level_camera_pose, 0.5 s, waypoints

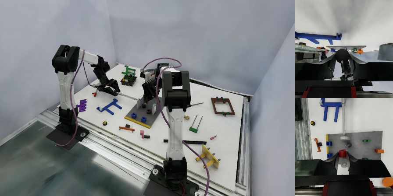R -12 593 715, -70 69 20, 47 22 85, 25. L -220 625 825, 45 86 -25, 48 0 88, 46. Camera 692, -1 63 77, 100 1 0
R497648429430569520547522585025 L445656456545586475548500588046

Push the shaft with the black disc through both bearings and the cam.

R497654428431569521547520586000 L446656456545586475548500588001
